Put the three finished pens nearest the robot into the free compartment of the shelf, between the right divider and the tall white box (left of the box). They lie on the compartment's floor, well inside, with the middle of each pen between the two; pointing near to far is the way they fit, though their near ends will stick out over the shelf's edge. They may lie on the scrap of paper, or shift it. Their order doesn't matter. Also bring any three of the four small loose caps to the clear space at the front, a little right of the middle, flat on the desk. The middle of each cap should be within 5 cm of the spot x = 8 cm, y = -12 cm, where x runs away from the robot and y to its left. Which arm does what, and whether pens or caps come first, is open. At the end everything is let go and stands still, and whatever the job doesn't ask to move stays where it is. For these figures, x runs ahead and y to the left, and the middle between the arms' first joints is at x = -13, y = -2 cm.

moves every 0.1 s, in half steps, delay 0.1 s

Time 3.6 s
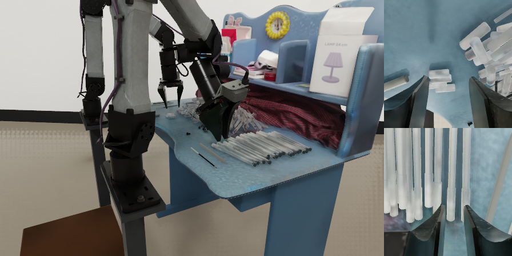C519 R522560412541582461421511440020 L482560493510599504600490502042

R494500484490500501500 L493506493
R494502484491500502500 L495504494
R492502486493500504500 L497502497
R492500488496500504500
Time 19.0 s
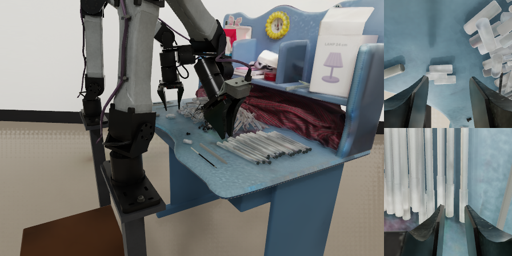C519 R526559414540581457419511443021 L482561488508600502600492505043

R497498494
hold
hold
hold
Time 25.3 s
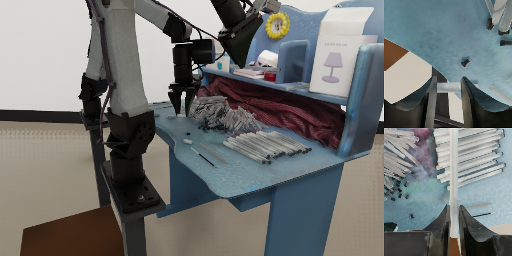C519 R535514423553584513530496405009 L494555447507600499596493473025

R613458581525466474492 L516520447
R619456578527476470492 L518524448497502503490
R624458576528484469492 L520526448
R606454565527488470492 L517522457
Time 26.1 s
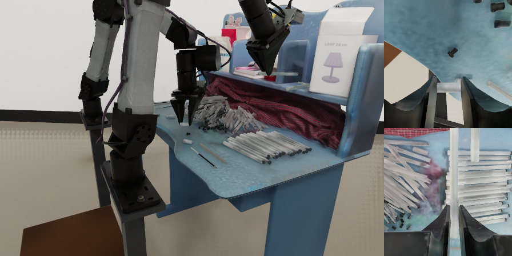C519 R556520434551582525543500410009 L496559438506600498595494469025

R587478547519494477492 L511528474500500506490
R573476544516496479492 L511524476
R571480541516496479492 L508526479500498506490
R568482538515496481492 L504526480501500507490
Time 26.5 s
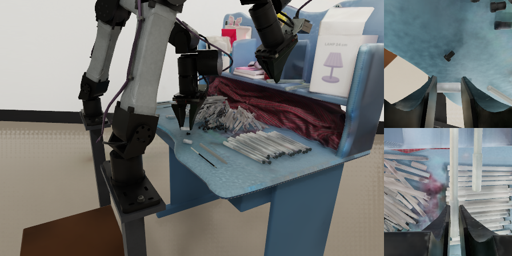C519 R562526437550583525544500410009 L497562436505600499595495469025

R561476533515496481492 L504524480
R558476531513496482492 L504522480
R554482529512496483492 L501522480
R553486528512496483492 L501522480501500507490
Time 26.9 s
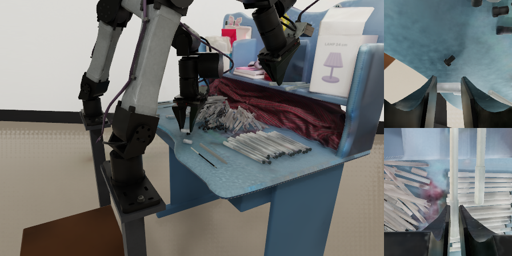C519 R564527439551583525544500410009 L497563436504600499595496469025

R551492526510496485492 L499526482501498507490
R551496526510498488492 L499528482501498507490
R550500525509498489492 L498526483501498507490
R547498522509498489492 L498524483501498507490
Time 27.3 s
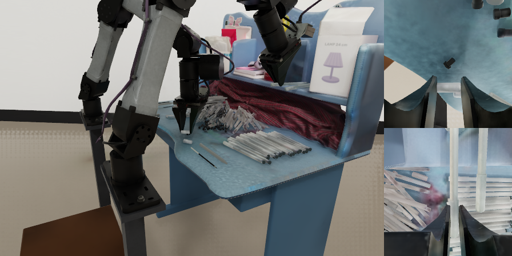C519 R566528440551582526545500411009 L497564436503600499595497469025

R542496519509498489492 L498522483501500507490
R540494517509498489492 L498520483
R540492517509498489492 L501518483
R540492517509498489492 L501518483
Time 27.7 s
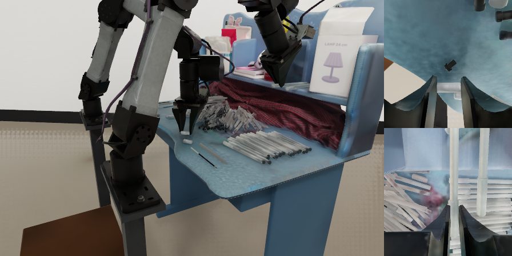C519 R566529440551582525545500411009 L497565436503600500595497469025

R540492517509498489492 L498514486
R538492517509498489492 L496508493
R526490514507498490492 L499500496
R518488511505498493492
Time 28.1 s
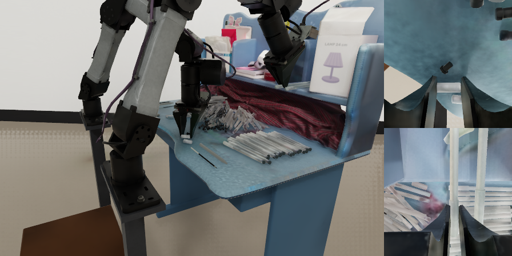C519 R570529441553581527545501411009 L497567434501600500595499468025

R511488509503498494492 L496500498
R507488507 L494500500
R503488506 L494500500
R503488506 L494500503
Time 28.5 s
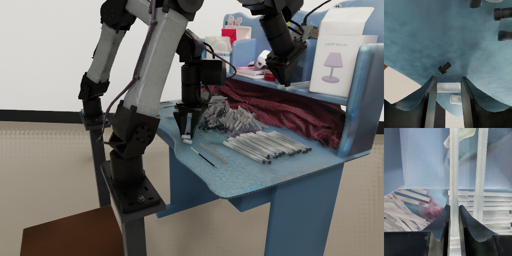C519 R571529442553580528546500411009 L497567434501600500595499469025

R503488506 L496500501
R503488506 L496500501
R501488504 L496500501
R503490503 L496500501
R503490503 L496500501
R500492503
R499494501
R497496500
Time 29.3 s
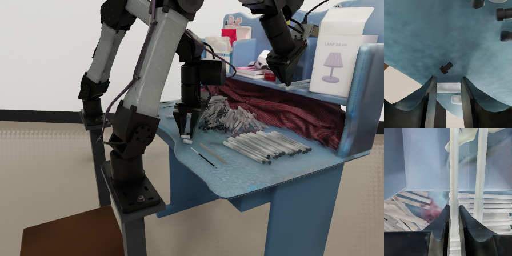C519 R572529442554579529546501411009 L497567434501600500595499469025

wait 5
R499496499501500499514 L500498500500500500514
R499494499501500499510 L500498500500500497514
R492474494503500494508 L504484499497500494512
R483452491506500492500 L507474496498500491500
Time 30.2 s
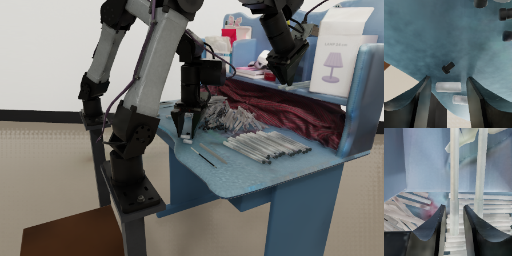C519 R572528442554579529546501411019 L496567434500600501595500469037

R461436479507504490500 L509464498495498488500
R443428465507508490500 L510452499495498486500
R446446465506510495500 L510452499495498486500
R439482467501518501500 L508446509494496484500
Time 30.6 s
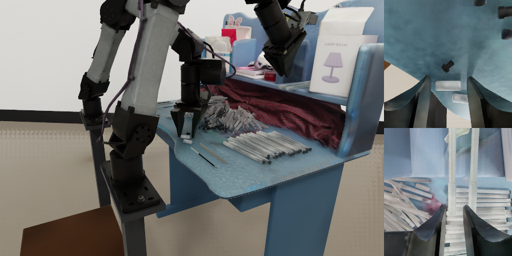C519 R569521440558576531546502411019 L497566434501600500595500469038

R429524459495528510500 L502446520495494486500
R428548455492532515500 L499452525496492487500
R434550452494542514500 L496452537496490490500
R443546450495552510500 L495454551498488491500
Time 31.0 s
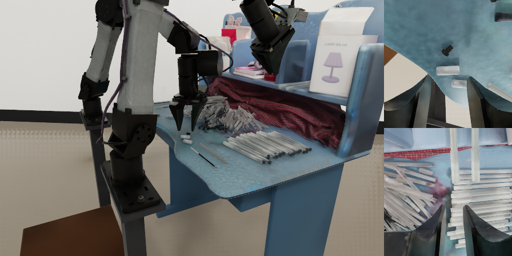C519 R559520436559576528539504408019 L496561435505600498595495469038

R444550448497560508500 L487460569499484493500
R447552448498564504500 L480464578500482494500
R454554447497566503500 L474470581502482496506
R458554446499568501500 L477474581503484497506
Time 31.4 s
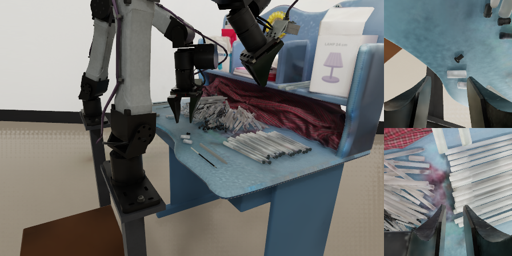C519 R551527432559579516520505402019 L495558442506600499597494476038

R464550449499568499500 L476480583503484497505
R461552446499568499500 L476484583502486496500
R457552445497568500500 L473488582502486496500
R454552442496568501500 L476490580502488493500
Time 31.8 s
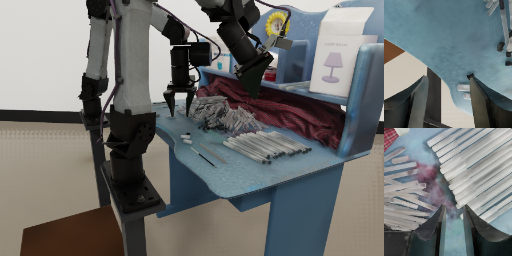C519 R546535429561580501493507401019 L491557454504600500599496485044

R454554439493568501500 L479494580502488493500
R452560436491568502500 L481496580502488490500
R449568433490566504500 L487500577502490487500
R446576430486566505500 L492502573502490485500
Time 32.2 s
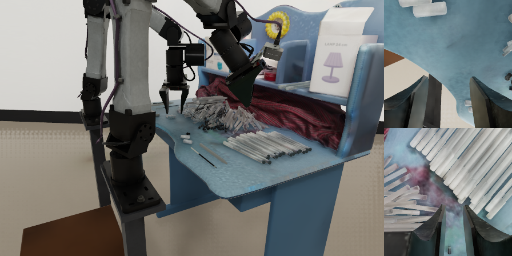C519 R541541426559580488462515409019 L485558467500600501600500495044

R448580429483564508500 L499504569502492482500
R450574432483560508500 L505502564504494480500
R456560435481548506500 L509500551504496480500
R457550436479542506500 L514496539504498480500
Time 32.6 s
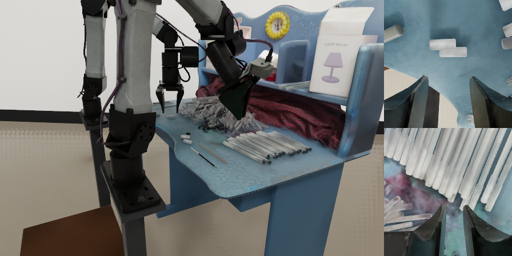C519 R536549423551582476438516423018 L481560477500600500600500502044

R460544439479536506500 L514494530504500480500
R461544438476532506500 L515492527503500483500
R461540438474528507500 L513492526503498483500
R463536439474522507500 L513490523503498483500
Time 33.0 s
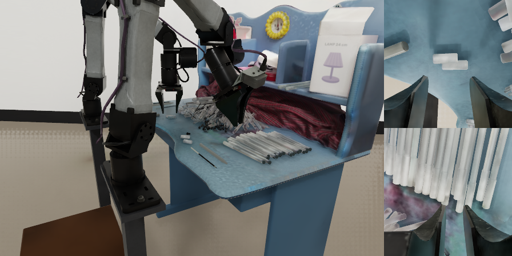C519 R534553422547583471427518433018 L480561480501600501600499503044

R463534439473518509500 L513492523503498483500
R461532440473518509500 L513492526503498483500
R461534440474518510500 L513492529503498483500
R461532440473514512500 L512492527503498483500
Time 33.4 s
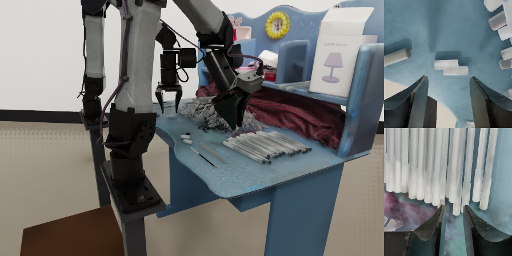C519 R533555420544583467421518441018 L480562482501600501600499504044

R463528442473510512500 L513490520503498483500
R465524445473506512500 L515488516503500483500
R467522446473504512500 L517488512503500483500
R465522445471504513500 L517488512502500485500
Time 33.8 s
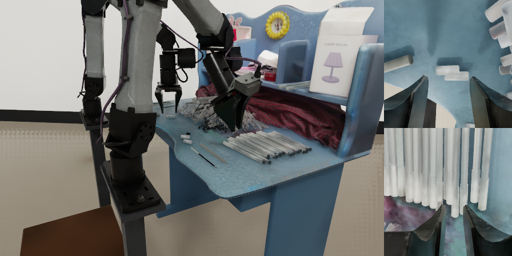C519 R533556420543583466419519444018 L480562484502600501600498505044

R465522445471504513500 L517488512502500485500
R468518451474502510500 L515488513502500485500
R477508461479500506500 L512490510503500486500
R487498474486500502500 L510494505503500492500
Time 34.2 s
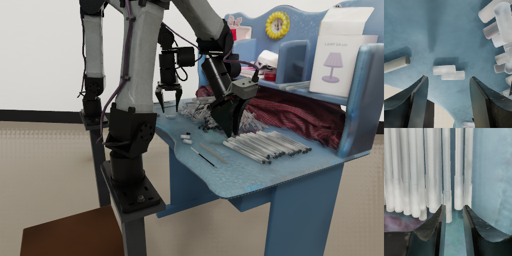C519 R530559416539582459418511444018 L481561485506600501600494505044

R495496483491500502500 L507498502
R498498491
R499498496
hold
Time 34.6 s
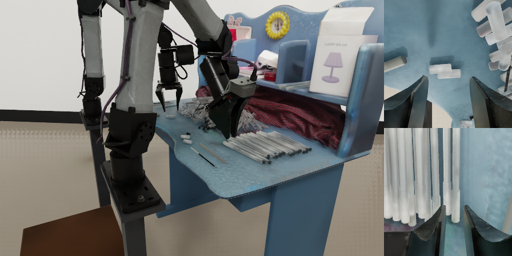C519 R528559413538581455418508444018 L481561485508600502600492505044

hold
R503500503
R503500503
R503500503
R503500503
R503500503
R503500503
R501500504
R501500504
R501500504
R503500503
R501500504
R501500504
R503512503497500503500 L497514500500500506500
R503524500493500507500 L493526498498500510500
R503522503494500505500 L492526500498500510500
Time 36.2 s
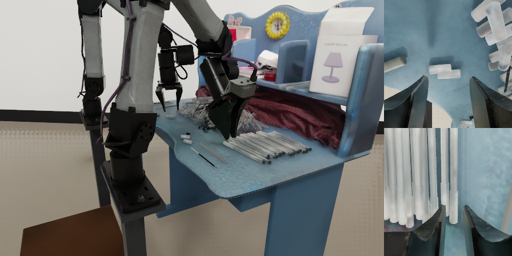C519 R528560413537580453417505444018 L481561485507600502600492505044

R503518503496500504500 L490528498497500511500
R503512503497500503500 L490524498497500511500
R503514503497500503500 L489526497498500513500
R503512503497500503500 L489522497498500510500
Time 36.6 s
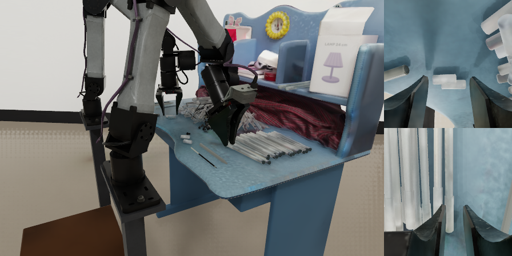C519 R527564412534579450417500444018 L480565485502600501600498505044

R503510503497500503500 L492518497498500507500
R503510503 L492516500498500507500
R500516500496500504500 L487520498498500510500
R499516499 L487520498498500510500
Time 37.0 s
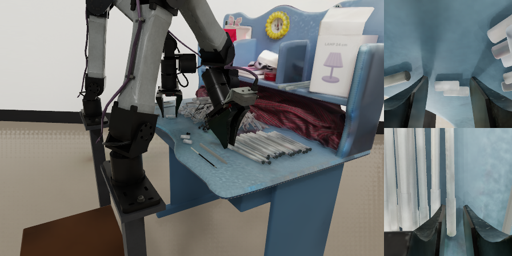C519 R527565412533579448417498444018 L480567485500600500600500505044

R499518499496500504500 L486522497497500511500
R497520497 L483524497498500513500
R496520498497500506482 L483524497498500513460
R496520498497500506482 L480524496498500513460
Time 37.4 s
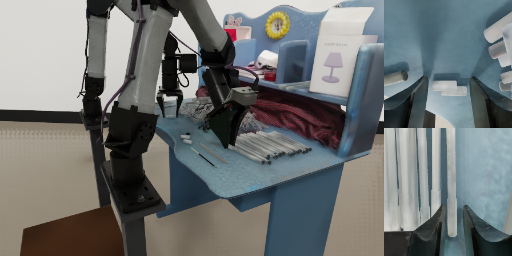C519 R527565412533578448418497443018 L480567485500600500600500505044

R492520497497500506492 L476524498498500513474
R492520497497502506492 L475524499499500514477
R492520497497502506492 L473524498499500514477
R493520495497502506492 L473524498499500514477
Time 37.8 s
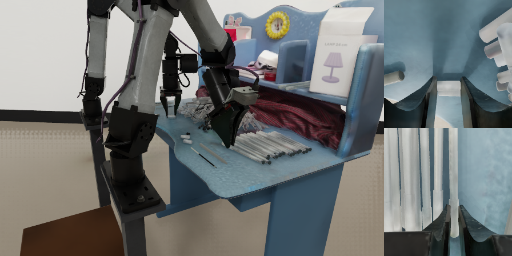C519 R528565412534578447418497443008 L481567485501600499600499505024

R493520495497502506492 L473524498499500514490
R492520497 L475524499499500514490
R492520497 L475524499499500514490
R492520497 L473524498499500514490
R493520495 L473524498499500514490
R493520495 L473524498499500514490
R492520497 L475524499499500514490
R492520497 L475524499499500514490
R494504500504502502492 L477512499500500508490
R498488504509502498492 L482502501501500504490
R505458512517500489492 L489486500503500497490
R511428520528498483492 L494470500505500490490
R513404523528482483492 L502454496505504485490
R510396523523466487492 L507444490505508482490
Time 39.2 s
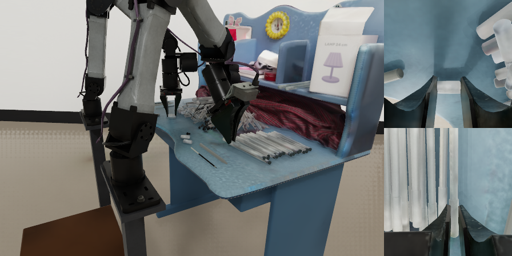C519 R529560413537579452418503442008 L482565485504600500600496505024

R506406519513454493492 L509452475505518490490
R505416517506446495492 L511460459503528497490
R506418519504444496492 L512468448503536503490
R506414521504442496492 L504476445502540511490
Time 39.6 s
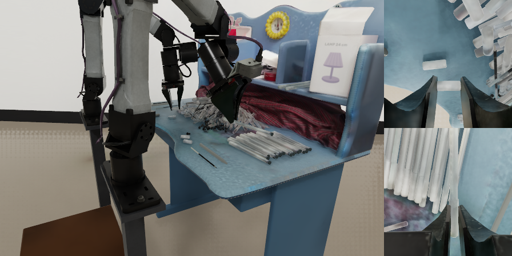C519 R530547415548581465432509427008 L487558481513599501599487497024

R509410524506440495492 L494490446502540517490
R510406532509438495492 L488500446502540523490
R511400536512438495492 L486500447502540523490
R513400534513440493492 L488498446503542521490
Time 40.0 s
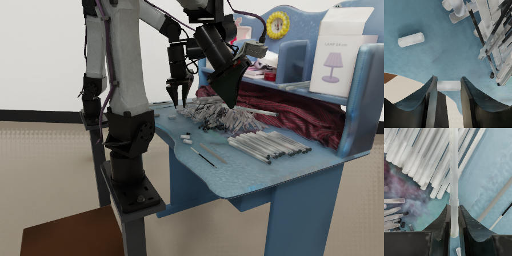C519 R529537416555581477455505411008 L491555473512599499597488478024

R514400533513440493492 L491496446504542519490
R511402533513438493492 L489498444504542519490
R516402537514438492492 L492502445504542519490
R515404540516438491492 L494504443504542519490
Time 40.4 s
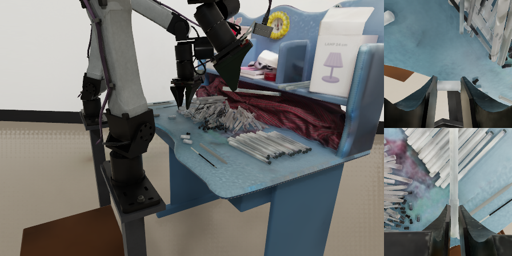C519 R530526418557582493481505402008 L495554463508600498591492460024

R520408545517436492492 L497506443504542516490
R522412550519436491492 L497508443502542514490
R530420559523436490492 L498510442504542513490
R537432569523434490492 L499512441502544511490
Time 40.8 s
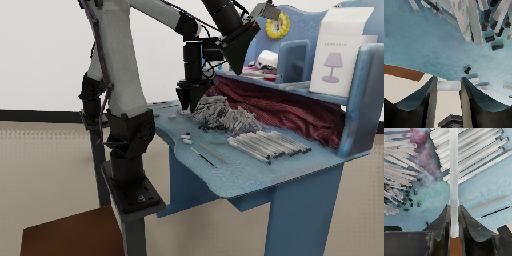C519 R533517421556582510508507401008 L499554454507600498581493442024

R555448580525440488492 L498514445504540510490
R573460591525446485492 L498514450502538509490
R574466589526454484492 L494514462502532509490
R582466585529466481492 L496514463502530509490
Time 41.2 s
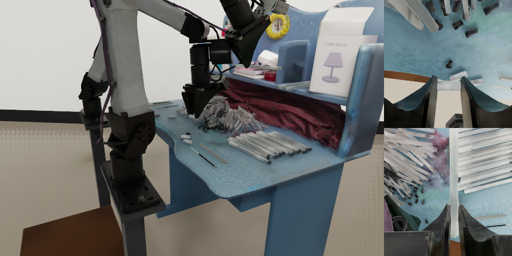C519 R539514428550583525531510406008 L503555445508600497569492429024

R589464581529476478492 L496516463502528509490
R599464580532484476492 L497516459502530509490
R581462570529488478492 L490516471502524509490
R580470565528490480492 L487520474504522510490
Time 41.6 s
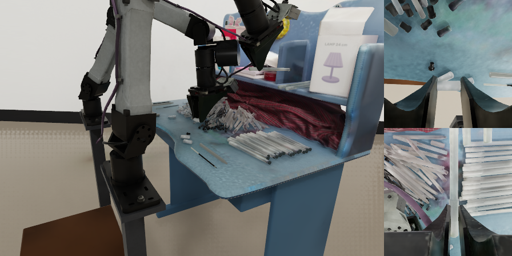C519 R549516434549581533539513409008 L506556440509599496561491422024

R582476565525492480492 L487526477505522512490
R592482567525494480492 L493530471505522512490
R576480558523494481492 L487526477505520512490
R560486550519494485492 L481528482505518514490
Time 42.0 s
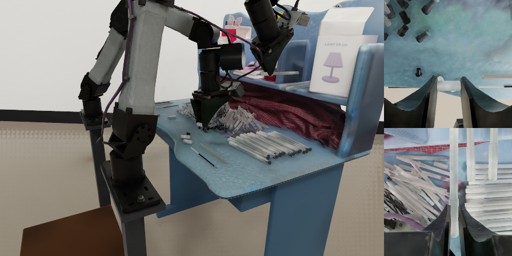C519 R559521440550579535541514410008 L509559435509599495553491416024

R548484543518492487492 L478528488505516514490
R547488541516492488492 L481528488505514514490
R544492538515492489492 L476530489505512514490
R538484535517494489492 L478524491504510513490
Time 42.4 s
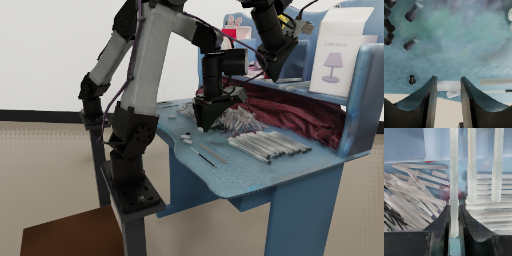C519 R562526443549580534541514410008 L510562433508600496549492413024

R537476534517494489492 L476522495504510513490
R533476532517494489492 L476520498504508513490
R533482532516494491492 L476522498505506514490
R530486529514494492492 L475524499505506514490
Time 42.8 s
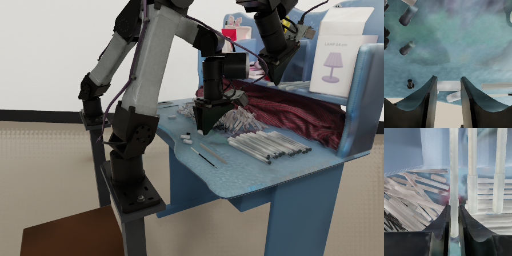C519 R564528444548580534541513410008 L510563432507600496548493412024

R530490529513494493492 L473524498505506514490
R529494528513494493492 L472524499505506514490
R524494526513494493492 L472520499505506514490
R522492523513494493492 L473518498504506513490
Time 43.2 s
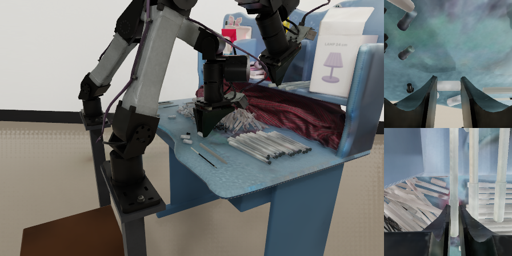C519 R566529445549580535542513410008 L509565432505600497548495412024

R519490523512494495492 L473516498504506513490
R518490522512494495492 L473514498504506513490
R518490522512494495492 L473514498504506513490
R518490522513494496492 L473514498504506513490
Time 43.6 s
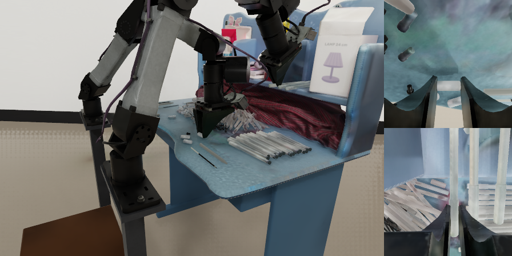C519 R566529445549580535543513410008 L509565432505600497548495412024

R516490520512496495492 L477512499504504510490
R513490518510498496492 L484506501501504507490
R508488512507498496492 L491502502
R505488509 L496502501
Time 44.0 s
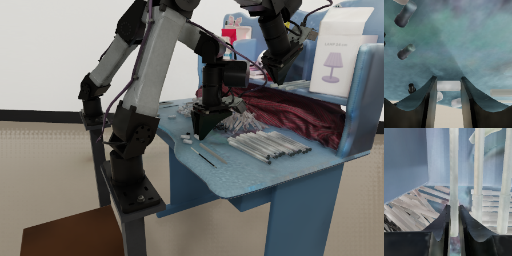C519 R568529447549579538544516412008 L507567432501600499546498411024

R504490504
R504490502
R504490499
R503492500
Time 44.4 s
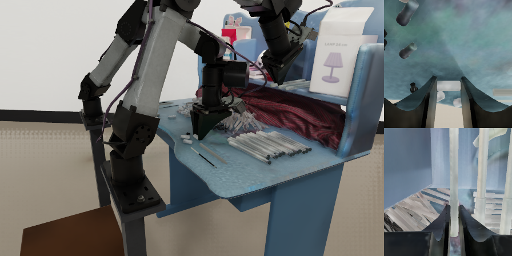C519 R568529448549578540545517412008 L506567432500600499545499411024

R501492499
R501492499
R500492500
R500494500
R500494497
R499494499
R499494499
R499496499
R499496499
R500496497
R500496497
R499496499
R500494497499500499514 L501500501500498500514
R499492499500500497510 L501498501501498499513
R495476494503500494508 L504478499497498494512
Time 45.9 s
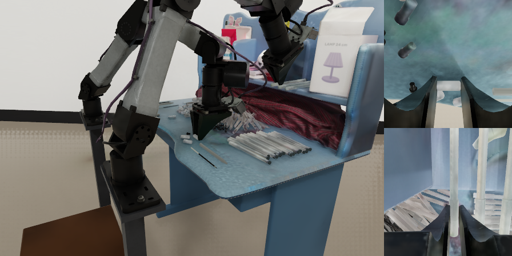C519 R568529448549577540545517412009 L506567432500600498545499411024

R489460491505500493500 L510460499498498489500
R479436486506500489500 L508432503495498486500
R471424480508500488500 L508404509495498483500
R459424473502500496507 L495380527498500489500
